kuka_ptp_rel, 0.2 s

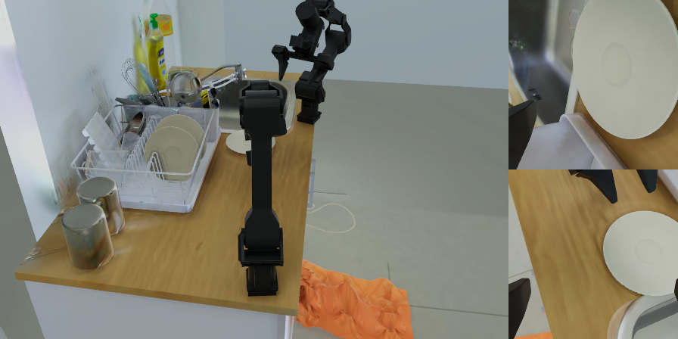R joints 1 19 45 -72 1 1, 38 -261 193, 20 66 -73, 96 -29 0, 86. L joints -1 110 62 12 -3 83, 133 -107 80, 25 -76 -60, -26 54 -80, 86. Camera -149 1124 794, 18 -81 -55, -98 -22 0

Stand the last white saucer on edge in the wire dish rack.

L: PTP_REL {A1 0.74, A2 1.33, A3 0.01, A4 1.55, A5 2.07, A6 4.52}
L: GRIP(85.8)
